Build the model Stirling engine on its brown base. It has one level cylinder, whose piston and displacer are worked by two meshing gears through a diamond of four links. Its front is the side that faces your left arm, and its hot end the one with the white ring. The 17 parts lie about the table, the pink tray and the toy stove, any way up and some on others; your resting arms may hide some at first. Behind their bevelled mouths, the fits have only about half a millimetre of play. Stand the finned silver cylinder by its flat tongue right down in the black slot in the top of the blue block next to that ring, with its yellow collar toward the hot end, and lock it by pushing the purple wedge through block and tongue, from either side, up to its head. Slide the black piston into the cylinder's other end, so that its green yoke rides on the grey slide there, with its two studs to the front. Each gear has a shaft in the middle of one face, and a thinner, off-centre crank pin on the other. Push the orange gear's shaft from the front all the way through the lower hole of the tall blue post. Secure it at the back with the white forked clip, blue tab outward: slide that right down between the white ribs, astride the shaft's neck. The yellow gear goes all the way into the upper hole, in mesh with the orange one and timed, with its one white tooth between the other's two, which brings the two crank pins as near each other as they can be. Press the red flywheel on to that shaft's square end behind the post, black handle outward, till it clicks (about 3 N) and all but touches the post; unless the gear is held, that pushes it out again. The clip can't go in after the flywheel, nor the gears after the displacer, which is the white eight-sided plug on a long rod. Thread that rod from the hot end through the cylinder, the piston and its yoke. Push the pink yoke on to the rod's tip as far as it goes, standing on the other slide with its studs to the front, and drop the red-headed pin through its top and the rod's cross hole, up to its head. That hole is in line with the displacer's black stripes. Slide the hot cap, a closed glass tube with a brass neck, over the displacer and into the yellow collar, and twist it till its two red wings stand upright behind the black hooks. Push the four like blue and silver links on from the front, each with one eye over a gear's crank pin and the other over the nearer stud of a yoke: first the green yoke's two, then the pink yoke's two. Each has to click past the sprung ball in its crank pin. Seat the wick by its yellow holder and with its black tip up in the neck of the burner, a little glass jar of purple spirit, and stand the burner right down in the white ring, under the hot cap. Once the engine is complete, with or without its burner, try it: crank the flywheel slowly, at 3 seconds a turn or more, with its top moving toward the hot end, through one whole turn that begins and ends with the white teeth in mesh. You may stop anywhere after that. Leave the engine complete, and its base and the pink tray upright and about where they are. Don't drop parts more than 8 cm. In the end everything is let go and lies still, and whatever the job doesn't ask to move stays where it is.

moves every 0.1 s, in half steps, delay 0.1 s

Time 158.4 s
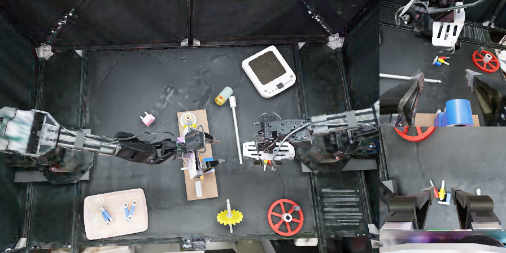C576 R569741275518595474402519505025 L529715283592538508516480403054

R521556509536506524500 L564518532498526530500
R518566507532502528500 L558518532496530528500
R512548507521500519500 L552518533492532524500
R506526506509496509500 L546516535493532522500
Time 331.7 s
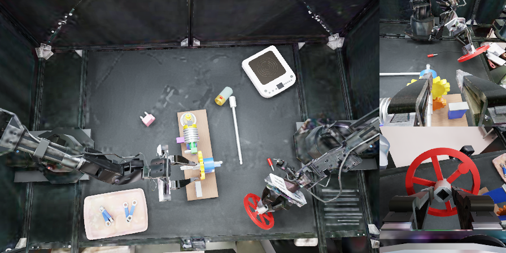C576 R561738240439559448421454540026 L508707267595529507509493401030

R470490526493512518490 L492580526505494518500
R468488534493514520490 L496592524507494520500
R463488540493516522490 L498598526507494522500
R461484550492520526490 L497572522505496516500
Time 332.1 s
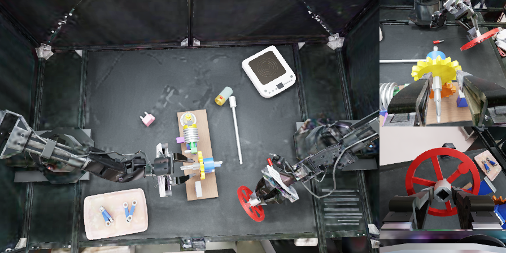C576 R555737246428550451430449550026 L507718271592537510512497401030

R458480557494522530490 L495544516501496510500
R469484544496516524490 L493528510502498506500
R475482550496518524490 L493526508500498506500
R474480556498520528490 L493526508500498506500
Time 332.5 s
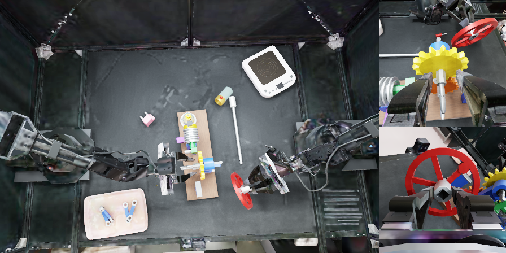C576 R548734256417538460445442560026 L507722272591539511512499401030

R479482549498516524490 L495526508500498506500
R480478555500518524490 L497520508
R484476559502520526490 L498512504
R487478547503516522490 L498506502
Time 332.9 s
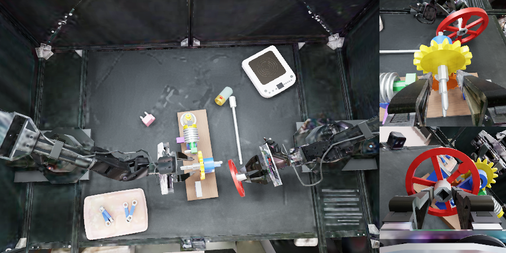C576 R544732266408525470461435565026 L507724273590541512513499401030

R489478541505514522490
R492480538505514520490
R494482538505514520490
R496484530505510518490
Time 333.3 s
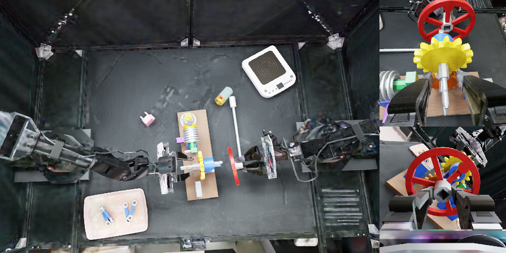C576 R541729274403515480476430567026 L506725273590542512513499401030

R499486520503506512490
R494488506503502512490
R490490493503500512490
R487490489503498512490
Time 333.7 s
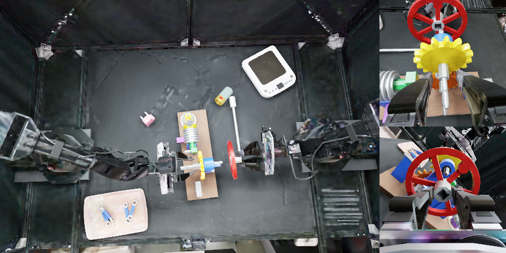C576 R540728278402509485483428567026 L506725273590542512513499401030

R483486485503498514490
R483484485503498514490
R483482485503498514490
R489484487503498510490
